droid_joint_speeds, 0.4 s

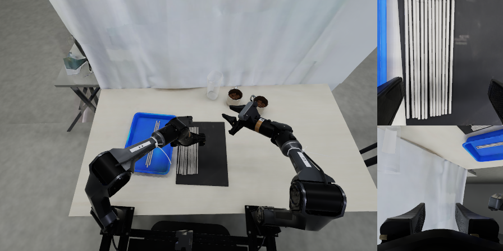R joints -20 87 -48 -86 -48 56, 388 -169 256, 64 68 -35, -75 66 -8, 44. L joints -45 111 -82 -1 51 -42, 309 -6 123, 17 -18 -97, -5 -98 18, 98. Camera -39 -18 928, 48 2 -88, 0 -100 -2

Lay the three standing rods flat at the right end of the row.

[0.00, 0.00, 0.00, 0.00, 0.00, 0.00, 0.56, 0.02, -0.72, 0.55, 0.00, -0.19, 0.00, 0.00]
